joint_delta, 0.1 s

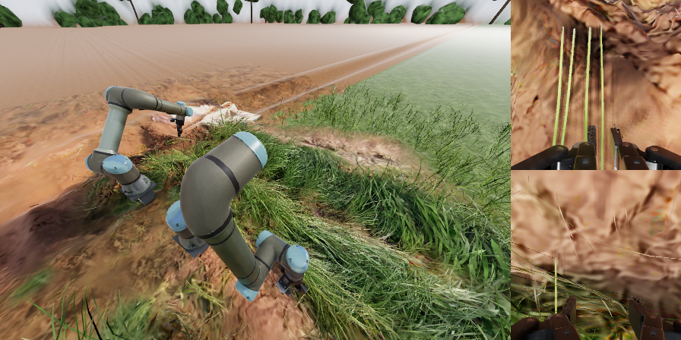R joints -2 -57 127 -167 -92 -77, 107 -779 95, -3 -11 -99, 26 96 -12, 55. L joints 107 -40 73 -106 -76 40, 585 668 140, -35 17 -92, 42 91 0, 16. Camera -82 -706 969, 58 39 -71, 55 -83 0

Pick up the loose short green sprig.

R500500500500500500501 L501491495512496503534
